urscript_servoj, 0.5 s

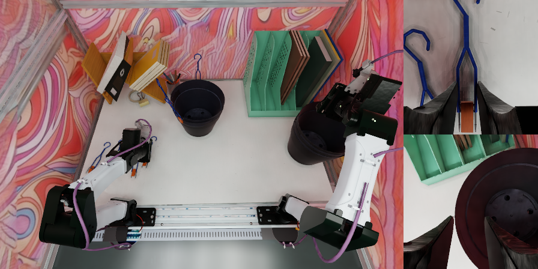R joints -26 67 84 -51 -12 5, 300 -406 323, 83 -17 -53, -31 -93 -19, 36. L joints -8 69 28 -12 0 1, 266 269 26, 59 -8 -80, -16 -99 -1, 23. Camera -111 15 849, 50 0 -86, -1 -100 -1
servoj([-0.4519, 1.1698, 1.4741, -0.8822, -0.2146, 0.0941]) # right
rq_move(157) # right
servoj([-0.1438, 1.2110, 0.4882, -0.2034, -0.0084, 0.0185]) # left
rq_move(192) # left

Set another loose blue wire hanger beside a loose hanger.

servoj([-0.7361, 1.1155, 1.4302, -0.8687, -0.2934, 0.0335]) # right
servoj([-0.1583, 1.2161, 0.4440, -0.0923, -0.0211, -0.0267]) # left
rq_move(255) # left
